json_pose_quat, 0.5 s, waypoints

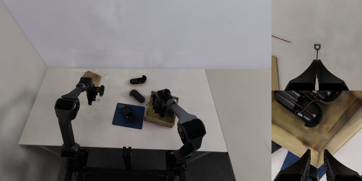R 286 -183 119, 8 5 -100, -94 -32 -9, 23. L 391 263 54, -2 0 -100, -100 -3 2, 1. Camera -166 -36 1053, 54 -1 -84, 2 -100 2
{"right": {"position": [0.286, -0.183, 0.119], "rotation": [0.045, -0.813, 0.581, -0.016], "gripper": 0.023}, "left": {"position": [0.391, 0.263, 0.054], "rotation": [0.008, 0.718, -0.696, -0.005], "gripper": 0.001}}

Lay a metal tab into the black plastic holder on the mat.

{"right": {"gripper": 0.024}, "left": {"position": [0.333, 0.119, 0.070], "rotation": [-0.002, 0.489, -0.872, -0.023], "gripper": 0.000}}
